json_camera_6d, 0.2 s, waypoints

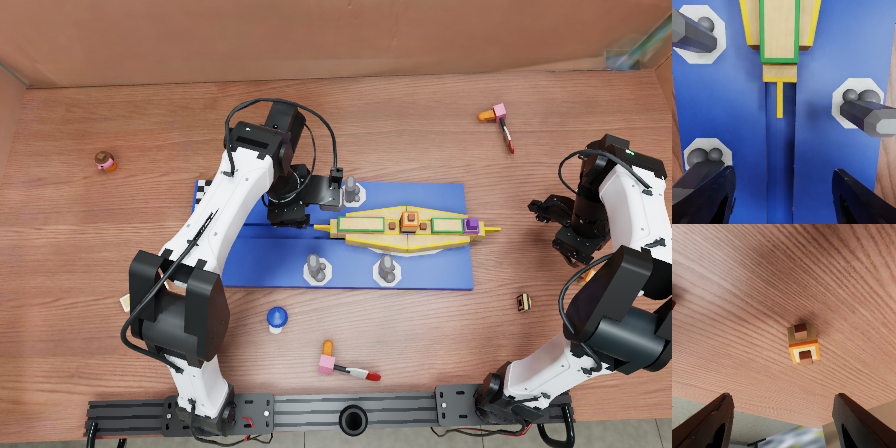R 462 53 824, 31 55 77, 71 -67 19, 57. L -64 -23 829, 24 35 91, -2 93 -36, 57. Camera 909, 0 -36 -93
{"right": {"position": [0.462, 0.053, 0.824], "rotation": [-0.626, -0.490, 0.606, 0.714, -0.673, 0.194], "gripper": 0.057}, "left": {"position": [-0.064, -0.023, 0.829], "rotation": [0.971, -0.068, -0.227, -0.019, 0.933, -0.360], "gripper": 0.057}}

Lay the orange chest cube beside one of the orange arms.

{"right": {"position": [0.492, 0.070, 0.829], "rotation": [-0.684, -0.360, 0.635, 0.631, -0.729, 0.267], "gripper": 0.058}, "left": {"position": [-0.064, -0.023, 0.830], "rotation": [0.971, -0.068, -0.227, -0.019, 0.933, -0.360], "gripper": 0.057}}
